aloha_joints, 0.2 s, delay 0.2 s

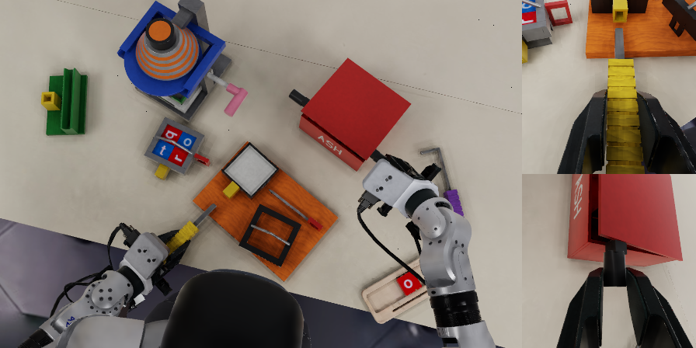R joints -29 -64 18 -7 12 20 37, 340 -177 74, 64 44 -63, 77 -39 51, 17. L joints 33 47 -15 -39 -25 9 4, 158 123 23, 74 -46 -49, -53 -85 0, 20. Camera 85 -28 911, 23 5 -97, 21 -98 0
[0.579, 0.825, -0.256, -0.687, -0.428, 0.155, 0.077, 0.24, -0.512, -1.110, 0.316, -0.127, 0.213, 0.358, 0.642, 0.21]

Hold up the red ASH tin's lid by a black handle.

[0.579, 0.825, -0.256, -0.687, -0.428, 0.155, 0.077, 0.07, -0.495, -1.065, 0.345, -0.079, 0.184, 0.301, 0.612, 0.08]
